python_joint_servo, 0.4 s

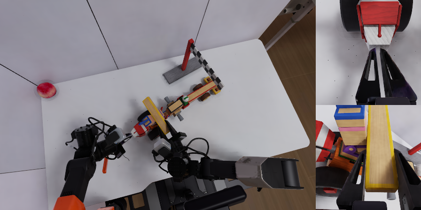R joints 72 111 -63 -27 -59 -12, 279 41 170, 95 19 -23, 28 -82 49, 31. L joints -7 90 -50 19 -43 52, 278 181 112, 25 -72 -65, -94 -34 2, 6. Camera 177 86 823, 27 -7 -96, -26 -97 0
right.servo_j([1.254, 1.936, -1.094, -0.467, -1.033, -0.202])
right.gripper.move(0.031)
left.servo_j([-0.126, 1.569, -0.877, 0.332, -0.757, 0.903])
left.gripper.move(0.006)

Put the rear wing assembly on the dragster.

right.servo_j([1.247, 1.934, -1.080, -0.484, -1.012, -0.148])
right.gripper.move(0.000)
left.servo_j([-0.131, 1.582, -0.883, 0.337, -0.770, 0.909])
left.gripper.move(0.005)
